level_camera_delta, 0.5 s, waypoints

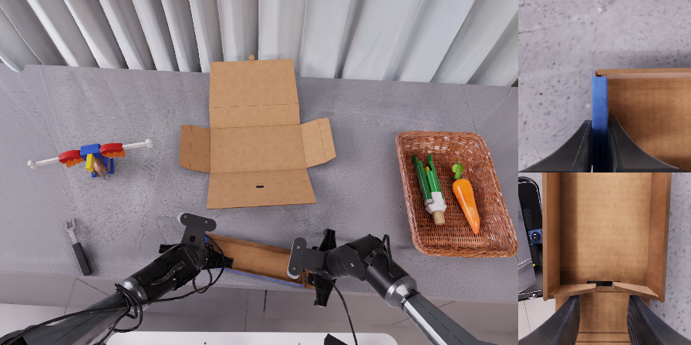R 120 827 208, -28 95 11, 21 -5 98, 32. L -130 830 254, 5 91 40, 98 4 -20, 8. Camera 854, 0 87 49, 100 0 0

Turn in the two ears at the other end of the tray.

R500466500511506506499 L501500500500501499492
